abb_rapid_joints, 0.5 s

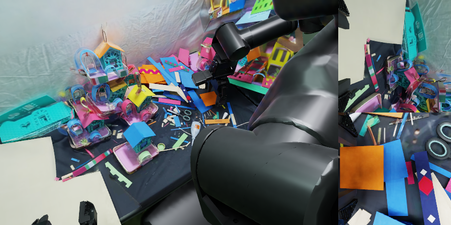R joints -55 -56 91 -112 -47 73 7, 273 -296 24, -5 -8 -100, 92 -40 -2, 73. L joints 37 8 45 -116 4 18 -63, 258 433 152, 75 -33 -58, -37 -93 4, 82. Camera 46 362 805, 32 -46 -83, -69 -71 13
T_ROB_R: MoveAbsJ [-54.7,-55.6,91.2,-112.4,-46.8,73.1,7.4], vmax, fine, tool0;
T_ROB_R: g_MoveTo 73.5;
T_ROB_L: MoveAbsJ [36.8,8.1,45.4,-115.9,4.3,18.3,-62.5], vmax, fine, tool0;
T_ROB_L: g_MoveTo 82.4;

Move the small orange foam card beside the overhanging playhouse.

T_ROB_R: MoveAbsJ [-62.7,-59.0,109.7,-128.3,-31.8,77.5,11.1], vmax, fine, tool0;
T_ROB_R: g_MoveTo 72.7;
